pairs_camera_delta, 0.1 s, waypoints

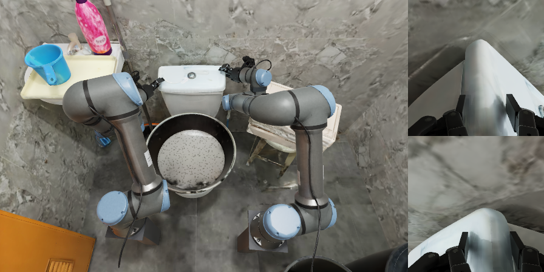R 109 -364 1294, -56 -31 77, 63 44 64, 49. L -243 -296 1256, 40 -55 73, 65 -39 -65, 47. Camera 1666, 1 -51 -86

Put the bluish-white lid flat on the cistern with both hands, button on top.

R: position x=+3 y=+5 z=+8 rotation rx=-0.3 ry=+0.3 rz=+0.2 grip=-37 | L: position x=-1 y=+3 z=+5 rotation rx=-0.2 ry=+0.0 rz=-0.1 grip=-38
